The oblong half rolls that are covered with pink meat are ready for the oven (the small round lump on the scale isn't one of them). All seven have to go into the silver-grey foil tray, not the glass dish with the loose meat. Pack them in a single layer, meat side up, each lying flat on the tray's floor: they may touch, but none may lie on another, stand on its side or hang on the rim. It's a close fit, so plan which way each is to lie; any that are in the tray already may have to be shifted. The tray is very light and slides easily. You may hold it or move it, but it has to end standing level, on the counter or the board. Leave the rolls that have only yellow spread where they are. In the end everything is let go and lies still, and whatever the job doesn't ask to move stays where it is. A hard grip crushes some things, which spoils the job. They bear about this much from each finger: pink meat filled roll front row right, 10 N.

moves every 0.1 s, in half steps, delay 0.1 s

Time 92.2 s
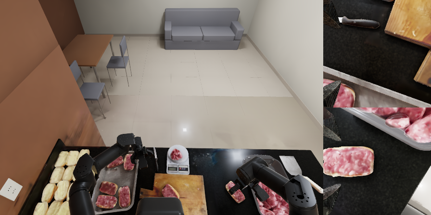C545 R614787343500600501412501452083e618667286 L468786388505600504405506469095e407703328

L597508448496484491500e516524500
L593506439493484492500e518524501
L589502432492484493500e521526500
L582498424489484494500e521526500
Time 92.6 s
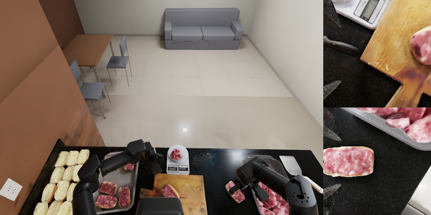C545 R614787343500600501412501452083e618667286 L484787379510600502410510458095e410707328

L576496419488484493500e519524499
L568494416488484493500e517524498
L560492414487484495500e516524495
L554490413487484495500e516524495
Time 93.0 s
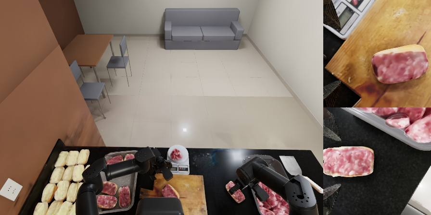C545 R614787343500600501412501452083e618667286 L500786361514599495418508443095e414712328

L547488414487486495500e516522495
L538488418486488497500e514520496
L529488425486490497500e514518496
L524488431488490498500e511516497
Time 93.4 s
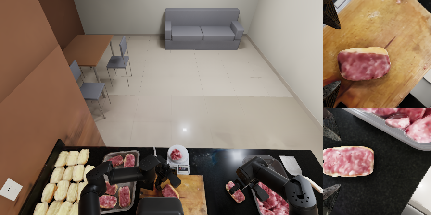C545 R614787343500600501412501452083e618667286 L507784347516598488424505435095e417716327

L518490442489492499500e511512497
L515492451492496498500e508510498
L509494466494496499500e506508497
L505496478e505506498
